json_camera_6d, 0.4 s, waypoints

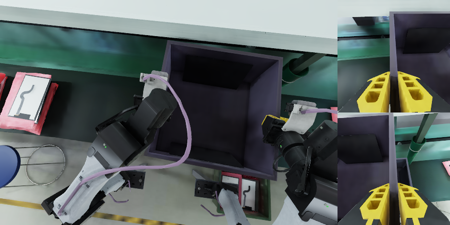R 314 20 486, 14 -54 83, 98 17 -6, 12. L -30 -58 498, 16 -58 80, 98 18 -7, 12. Camera 857, -1 -23 -97
{"right": {"position": [0.314, 0.020, 0.486], "rotation": [0.111, -0.822, -0.558, 0.983, 0.173, -0.058], "gripper": 0.012}, "left": {"position": [-0.030, -0.058, 0.498], "rotation": [0.104, -0.796, -0.596, 0.982, 0.177, -0.066], "gripper": 0.012}}

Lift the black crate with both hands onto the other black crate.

{"right": {"position": [0.392, 0.010, 0.479], "rotation": [0.117, -0.789, -0.603, 0.989, 0.151, -0.005], "gripper": 0.000}, "left": {"position": [0.046, -0.059, 0.486], "rotation": [0.116, -0.759, -0.641, 0.987, 0.158, -0.009], "gripper": 0.000}}
